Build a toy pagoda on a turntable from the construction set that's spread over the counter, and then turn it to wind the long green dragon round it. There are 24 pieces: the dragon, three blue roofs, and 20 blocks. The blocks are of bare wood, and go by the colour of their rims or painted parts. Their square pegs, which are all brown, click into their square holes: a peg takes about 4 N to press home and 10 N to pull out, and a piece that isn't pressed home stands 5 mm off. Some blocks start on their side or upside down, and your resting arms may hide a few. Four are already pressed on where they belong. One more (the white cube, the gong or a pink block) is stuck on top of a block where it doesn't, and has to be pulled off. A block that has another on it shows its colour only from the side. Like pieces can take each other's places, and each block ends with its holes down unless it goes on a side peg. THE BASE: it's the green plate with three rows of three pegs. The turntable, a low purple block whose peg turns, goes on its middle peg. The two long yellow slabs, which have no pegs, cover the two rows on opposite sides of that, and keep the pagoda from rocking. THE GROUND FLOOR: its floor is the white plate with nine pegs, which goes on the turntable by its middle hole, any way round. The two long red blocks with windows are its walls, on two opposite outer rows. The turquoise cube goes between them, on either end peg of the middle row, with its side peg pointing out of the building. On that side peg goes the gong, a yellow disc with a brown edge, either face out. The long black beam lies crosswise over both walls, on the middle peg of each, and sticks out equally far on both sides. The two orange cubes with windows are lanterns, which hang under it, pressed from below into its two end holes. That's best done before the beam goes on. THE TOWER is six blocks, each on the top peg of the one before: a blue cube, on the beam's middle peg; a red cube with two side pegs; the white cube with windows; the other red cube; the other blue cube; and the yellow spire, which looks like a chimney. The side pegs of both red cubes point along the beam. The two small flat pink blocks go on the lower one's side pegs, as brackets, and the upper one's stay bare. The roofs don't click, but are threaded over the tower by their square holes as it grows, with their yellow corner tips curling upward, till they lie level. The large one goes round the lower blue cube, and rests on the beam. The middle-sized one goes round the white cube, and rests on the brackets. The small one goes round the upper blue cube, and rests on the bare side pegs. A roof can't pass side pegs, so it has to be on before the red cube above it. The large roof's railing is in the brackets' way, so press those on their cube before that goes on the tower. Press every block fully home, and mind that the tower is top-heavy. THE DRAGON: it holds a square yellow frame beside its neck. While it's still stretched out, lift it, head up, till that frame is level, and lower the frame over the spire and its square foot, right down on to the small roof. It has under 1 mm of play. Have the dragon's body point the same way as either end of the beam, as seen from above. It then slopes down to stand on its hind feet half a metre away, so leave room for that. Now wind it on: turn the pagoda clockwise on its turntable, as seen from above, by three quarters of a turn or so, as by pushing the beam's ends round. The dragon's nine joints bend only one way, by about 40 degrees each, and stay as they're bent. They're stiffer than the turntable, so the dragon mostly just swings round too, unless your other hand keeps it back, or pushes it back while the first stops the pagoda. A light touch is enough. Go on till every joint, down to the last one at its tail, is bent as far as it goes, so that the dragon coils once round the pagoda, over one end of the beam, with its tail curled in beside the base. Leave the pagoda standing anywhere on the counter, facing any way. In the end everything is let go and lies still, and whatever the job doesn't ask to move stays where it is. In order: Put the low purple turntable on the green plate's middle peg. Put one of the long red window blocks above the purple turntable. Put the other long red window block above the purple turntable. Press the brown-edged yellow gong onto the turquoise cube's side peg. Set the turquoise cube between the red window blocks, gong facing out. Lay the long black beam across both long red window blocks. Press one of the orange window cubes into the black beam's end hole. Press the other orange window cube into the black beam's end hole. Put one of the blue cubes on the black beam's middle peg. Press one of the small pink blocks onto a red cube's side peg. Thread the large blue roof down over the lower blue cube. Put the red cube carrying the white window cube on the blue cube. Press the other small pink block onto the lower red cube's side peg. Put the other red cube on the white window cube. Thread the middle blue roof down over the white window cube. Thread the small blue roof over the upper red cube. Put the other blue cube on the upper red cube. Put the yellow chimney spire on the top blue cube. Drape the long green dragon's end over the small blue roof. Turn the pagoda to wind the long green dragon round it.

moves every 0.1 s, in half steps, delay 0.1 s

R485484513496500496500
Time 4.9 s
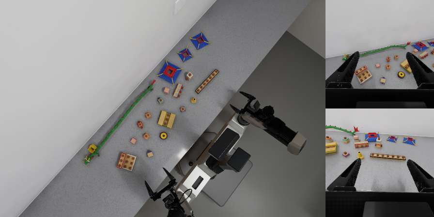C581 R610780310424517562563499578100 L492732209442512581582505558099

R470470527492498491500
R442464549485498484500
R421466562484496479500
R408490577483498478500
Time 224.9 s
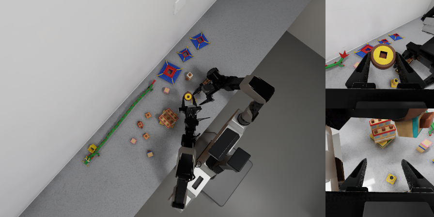C581 R555790312428547449454522586075 L540772312494510599600500506051

R535478579454512469500 L504498502
R524468567451512469500 L503494500
R502458547449512470500 L501494501
R485454532449512473500 L501494501
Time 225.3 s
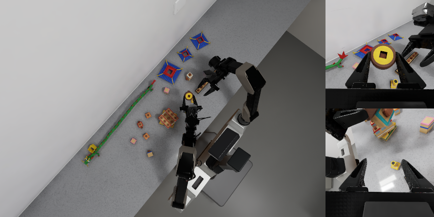C581 R561784324434544439470559575075 L540772313494510599600500506051

R465454512453510475500 L501492501
R449458500453510475500 L500494500
R447464488464508481500 L500494500
R451472482470504484500 L501494499
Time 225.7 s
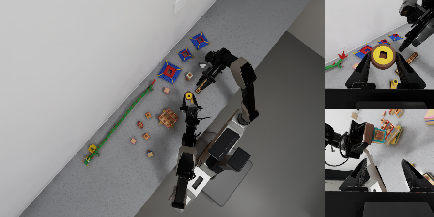C581 R553776325435535432490584553075 L540772313494510599600500506051

R457474479475504487500 L501494499
R460478479477504489500 L501496499
R477486486489500497500 L500494500
R489494494 L501494501
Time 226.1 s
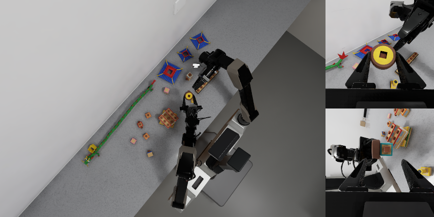C581 R547772322436530429499592540075 L540772313494510599600500506051

L501496501
L501496499
L501496499
L500496500
L500494500
L501494499
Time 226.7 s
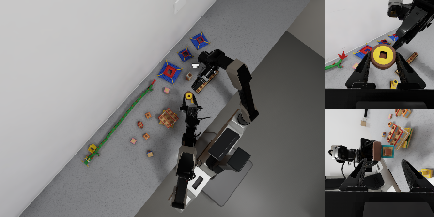C581 R546772322436529429498592540075 L540772313494510599600500506051

L501496499
L500496500
L501494501
L501494501
L501496499
R485506489 L501496499
R470512478501500501500 L501496499
R471512467 L501496501
R477508465 L501494501
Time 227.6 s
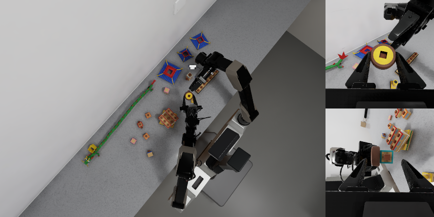C581 R541774319436529429498592540075 L540772313494510599600500506051

R485506471 L501496499
R490504477 L501496499
R497502487
R499500496 L500496500
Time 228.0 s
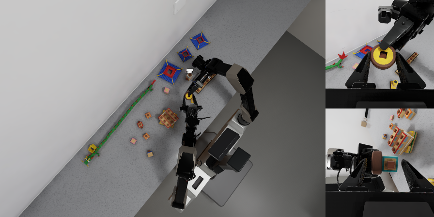C581 R538775315436528429496592540075 L540772313494510599600500506051

hold
hold
hold
hold
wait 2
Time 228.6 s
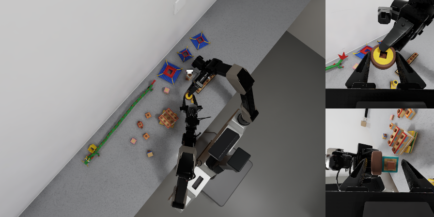C581 R538775315436529429497592540075 L540771313494510599600500506051

R501500501501500501460
R500500500500500500460
R501500499500502500460
R500500500500500500460
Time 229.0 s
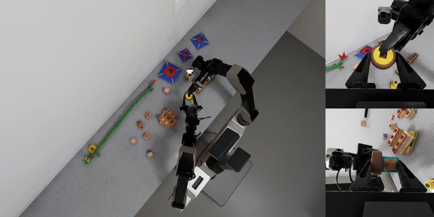C581 R538775315436529429497591540052 L540771313494509599600500506051

R501500501500500500460
R501502499500500500460
hold
hold
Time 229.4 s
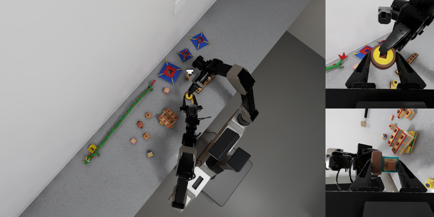C581 R539775315435529429497591540052 L540771313494509599600500506051

hold
hold
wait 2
L500500500500500500516
L500500500500500500515
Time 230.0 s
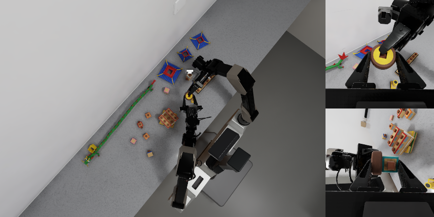C581 R539775315435529429497591540052 L540771313494509599600500506052

L500500500500500500513
hold
hold
hold
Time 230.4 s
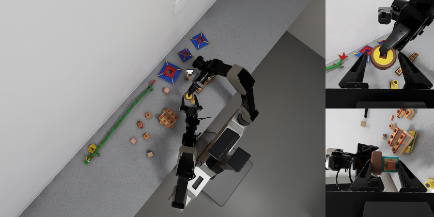C581 R539775315435529429497591540052 L540771313494509599600500506065

hold
L500500479
L498500456
L499498436
L500492428
L501488453
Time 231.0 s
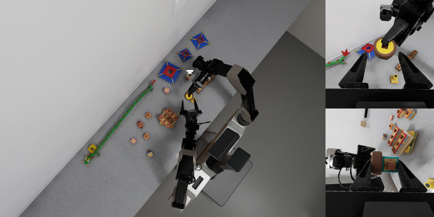C581 R539775315435529429497591540052 L540772303494510599600500506065

L501488480
L502492496
hold
hold
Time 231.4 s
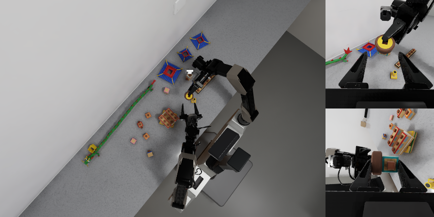C581 R539775315435529429497591540052 L540770300494509599600500506065

hold
L495508483494500502500
L489514467490502504500
R494504490510494502490 L483516456488502505500
R488508481518486505490 L480514456488502508500
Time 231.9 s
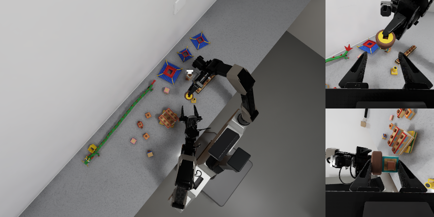C581 R539776314436531429496590543052 L539773295495514599600502505065

R481512463529478509490 L477514456487500506500
R476518455535474509490 L476514455488500505500
R472518447539470514490 L477512453488502505500
R471518446540470512490 L476512455487502503500
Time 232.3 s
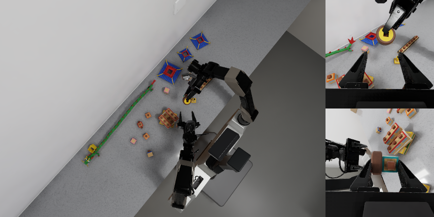C581 R534779306446544428481576562052 L536777287496522597600506503065

R471518446540470512490 L476510455487502503500
R469516444542468514490 L473510454487500503500
R469518444542468514490 L473510454486500502500
R471518443540468512490 L473508454486500502500
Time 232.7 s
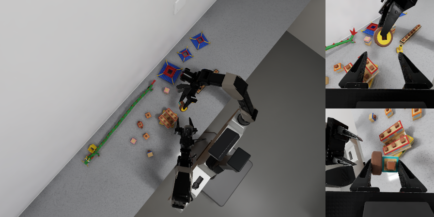C581 R529783296456562435460552576052 L532780278497532595600508501065

R472518445540468512490 L471508456484500501500
R471518443542468514490 L470508457483498499500
R472516445539468514490 L466506458482496498500
R472516445539468514490 L464504460482496498500
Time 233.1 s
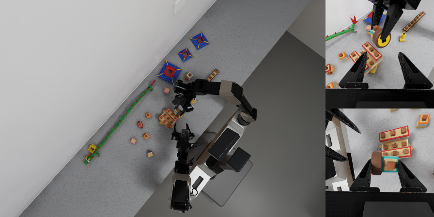C581 R523788286463576447440524576052 L528783270497544590600508499065

R473516452536474511490 L450502453479490495500
R476514455532476509490 L438502448476484492500
R484520466519482507490 L411484442475476490500
R490528477511490503490 L390468437474470489500
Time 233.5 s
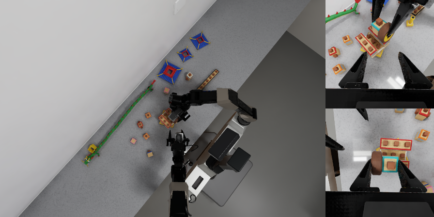C581 R519791278466584458426504568052 L518787259493562578600504506065

R495532491505496503490 L376448439482464492500
R499532496 L373438442489462494500
R503520497 L395446451495464497500
R501506499 L415456458499468499500
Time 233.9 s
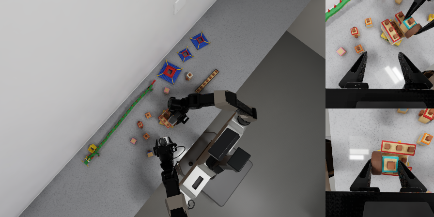C581 R518796277466585460426501567052 L500779249483571569597500524065

L453476475500482500500
L478488490500492500500
L495498497
hold
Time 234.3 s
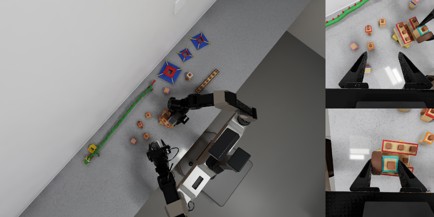C581 R518796277466585460425502567052 L492775245476571566594500534065

hold
hold
R498502494501508499490
R497506487501514499490
R498510483501512499490
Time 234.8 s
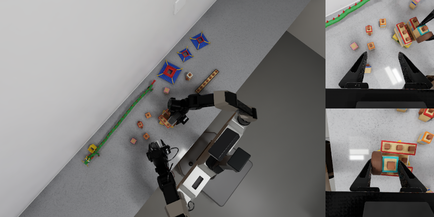C581 R517797276464585462429501570052 L491775245476571566594500534065

R499514487501508499490
R499516496
R500518500
R501514501
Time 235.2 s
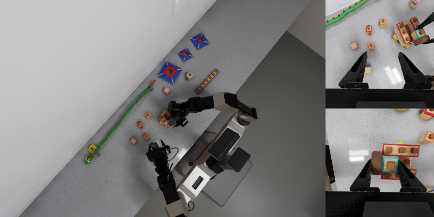C581 R517799274462585464431500573052 L491775245476571566594500534065

R501510501
R500506503
R500504503
R500504503
R500504503
R500504503
R501506501
R503506503
R501504501
R500504503
R500504503
R500504503
R503510503500502497490
R504514502499504496490
R501514501
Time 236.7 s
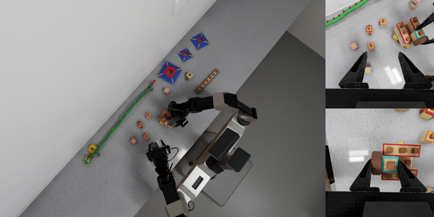C581 R517800274462585464432501573052 L491775245476571566594500534065

R501516501
R503514503
R505512506
R502512506
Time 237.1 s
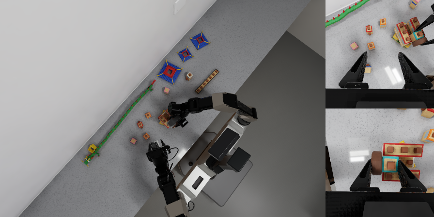C581 R517801274463585464432501573052 L491775245476571566594500534065

R500516503
R500524503
R500532503
R500530503
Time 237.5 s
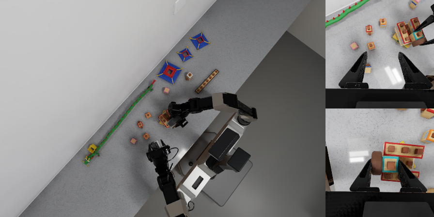C581 R517801273461585464432500574052 L491775245476571566594500534065

R503530503
R504530502500500494490
R504530502500500494490
R504530502502500493490
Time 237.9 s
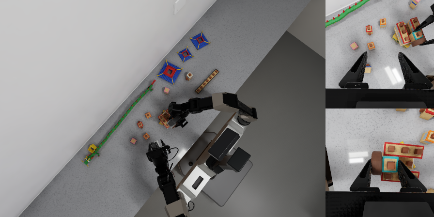C581 R517801273460584464432500574052 L491775245476571566594500534065

R504530502502500493490
R504530502502500493490
R504530502500500492490
R504530502500500492490
R504530502502500493490
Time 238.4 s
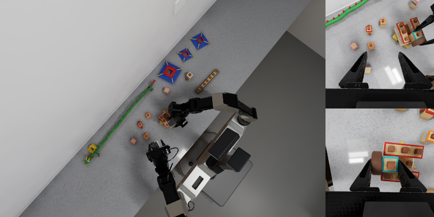C581 R517801273461584464432500574052 L491775245476571566594500534065

R504530502500500494490
R504528502500500494490
R504530502502500493490
R504528502502500493490
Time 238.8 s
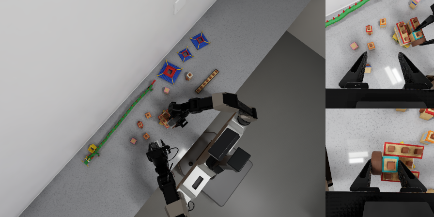C581 R517801273460584464432500574052 L491775245476571566594500534065

R504526502502506490490
R501522501504512486490
R500520503505512488490
R500516503505508490490
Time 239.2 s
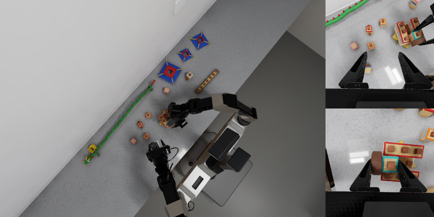C581 R516801273461586467436501577052 L491775245476571566594500534065

R503516503502504493490
R503516503502502493490
R503512503
R503508503
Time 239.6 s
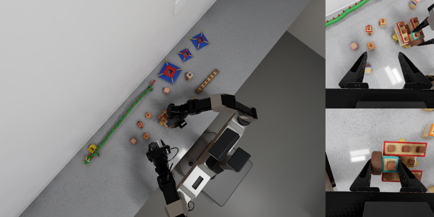C581 R516804273464588468438503578052 L491775245476571566594500534065

R501504504
R501504504
R501504504
R501504504
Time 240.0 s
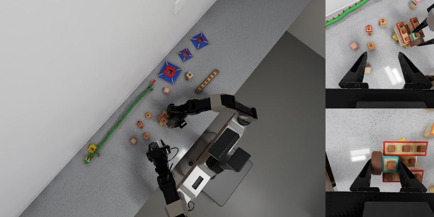C581 R516804273464588468438503578052 L491775245476571566594500534065

R503504503
R503504503
R503504503
R503504503
R501504501
R500504503
R500504503
R500508506497498505490
R501516507497494511490
R504514507497496508490
R501510507
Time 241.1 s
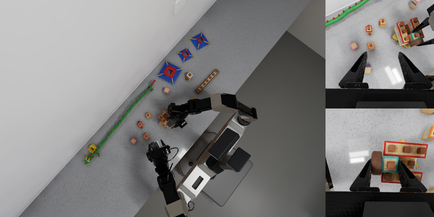C581 R516804274460585466435500576052 L491775245476571566594500534065

R501506504
R500502503
R500502503
R500504503
R501504504
R501502504
R500502503
R500504503
R501504504
R501502504
R500502503
R500508503
R500510503
R503512503
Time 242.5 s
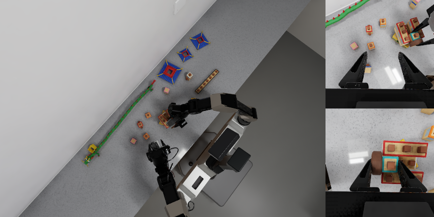C581 R516805274460585466436500576052 L491775245476571566594500534065

R503514503
R502514506
R500512508
R502510506
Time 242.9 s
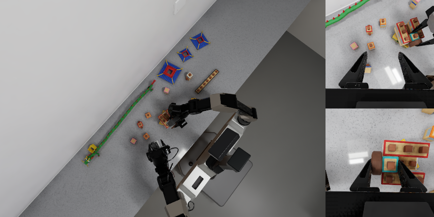C581 R516806274460585465435500576052 L491775245476571566594500534065

R505510503
R505510503
R504510504
R504510504
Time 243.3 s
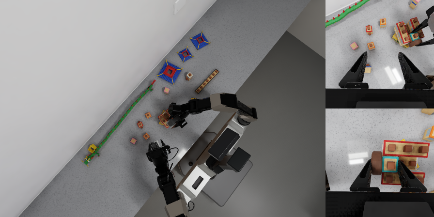C581 R516806274459584465435500576052 L491775245476571566594500534065

R501510504
R501510504
R501510504
R503512503
R504512504
R503510503
R501510504
R501510504
R501510504
R503510503
R503510503
R501510504
R504514504
R505518506
R504520507
R504520510
R505520506
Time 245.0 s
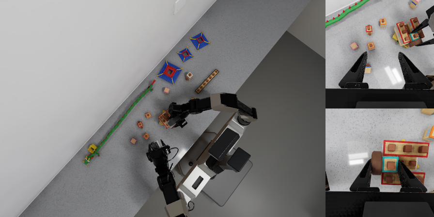C581 R516807274459584465435500576052 L491775245476571566594500534065

R508516500
R507508502
R504508502
R503506503
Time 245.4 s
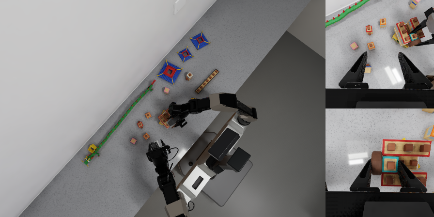C581 R516808274459584465435500576052 L491775245476571566594500534065

R503506503
R503506503
R504508502
R504506502
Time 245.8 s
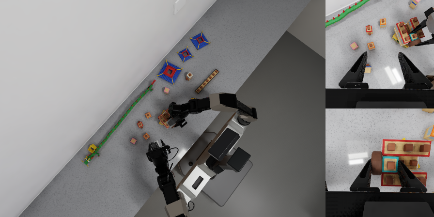C581 R516808274459584465435500576052 L491775245476571566594500534066

R503506503
R503506503
R504506502
R504508502
R504508502
R504506502
R504506502
R504506502
R508518503502500493490
R511530503502500487490
R515540505502500485490
R518546505502500482490
R518542505502500485490
R518540505501502486490
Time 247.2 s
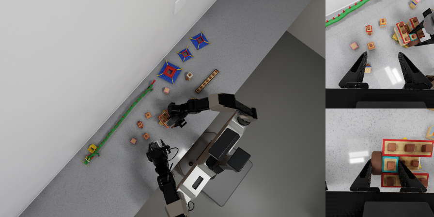C581 R516809274461585465435501576051 L491775245476571566594500534065

R518540505502502487490
R518540505502502487490
R510524505500502492490
R500506503500502497490
R500506503
R501508504
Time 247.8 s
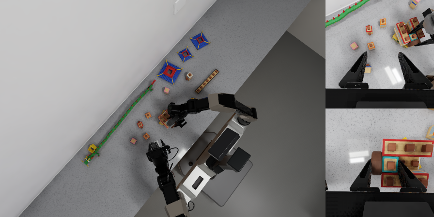C581 R516809274462585465435502576051 L491775245476571566594500534066

R503510503
R503510503
R503510503
R503510503
R503510503
R503510503
R503508503
R503508503
R503508503
R503508503
R503508503
R513508515
R525508528
R533506540
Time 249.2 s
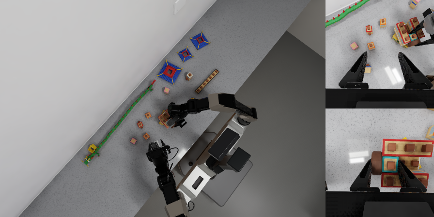C581 R517809275460585464434501575051 L491775245476571566594500534066

R540506548500504494490
R540506545500504494490
R540506542503504495490
R531506529503502495490
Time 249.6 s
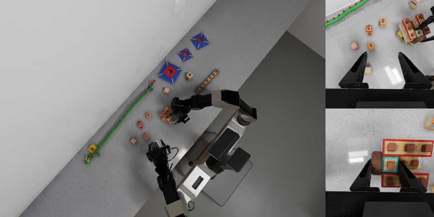C581 R522809282460585465435500576051 L491775245476571566594500534066

R519506515500502494490
R512506508
R511506506
R511506506
R511506506
R512506508
R511506506
R511504506
R511506506
R511506506
R511506506
R511506506
R507506505 L491514502503512500490
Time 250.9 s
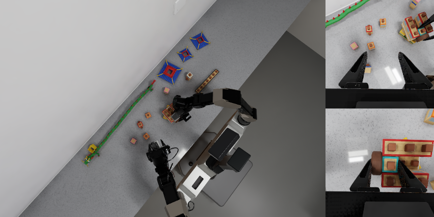C581 R523809284460585465435501576051 L491775245476571566594500534066

R500508503501502499490 L484528503504524499490
R500508503501502499515 L466556501503534497494
R501508501501500499515 L456574502503542497500
R501508501501500499513 L443588500503544497500
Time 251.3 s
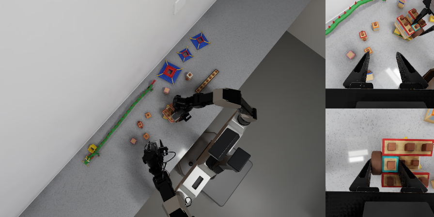C581 R524810284461586466436501577063 L489780247496566575600499505056

L442594498502546496500
L441598499500548494500
L440596502500548492500
R501476504 L445598504499546490500
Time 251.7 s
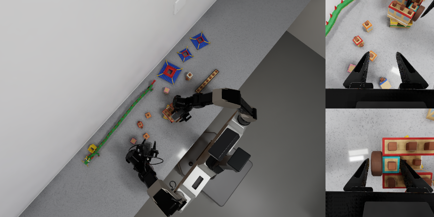C581 R524810284461586466435501576065 L481794248526561574594502465056

R508454509500500497500 L447598504499546490500
R517432522500506500500 L454590503499542490500
R519418531500510508500 L460582503498536491500
R527440543499522514524 L469570504498530491500
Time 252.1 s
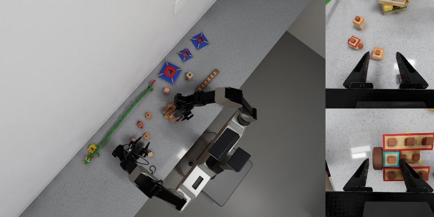C581 R529804288464588468439504579066 L473807248550559563577503437056

R534470547499530514524 L476560503498524491500
R548492554501536510513 L484542501498512494500
R551496557501538513500 L493528501
R558494569502546514500 L499512499
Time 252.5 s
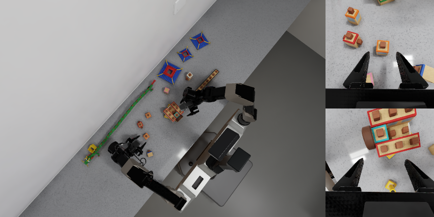C581 R539804300455587479461502592089 L470814249558558557570500429056

R566496578502552514500
R570498582503554516500
R572498584503554516500
R573500585503554516500
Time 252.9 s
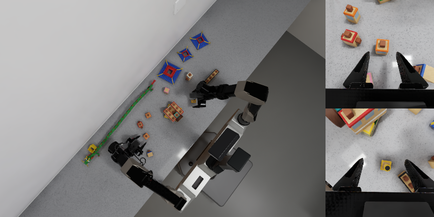C581 R554807316447585501500499600089 L470814249558558557570500429056

R571500586503554516500
R571500586505554514500
R570500588506556513500
R566500586506554513500
